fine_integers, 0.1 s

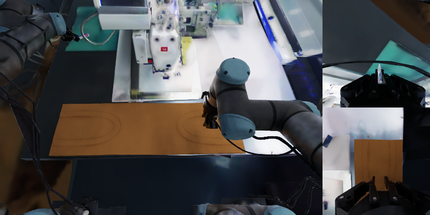R 359 -185 81, 0 1 -100, -100 0 0, 35. L 804 410 92, 28 -50 -82, 88 48 0, 13. Camera 69 0 753, 46 -1 -89, -1 -100 1
35858,-18550,8085,-22175,22181,58,3451,80376,40981,9185,13148,22241,-4129,1294

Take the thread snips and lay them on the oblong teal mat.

35845,-18555,8080,-22173,22194,57,3435,85754,42693,5033,13002,22315,-4086,312
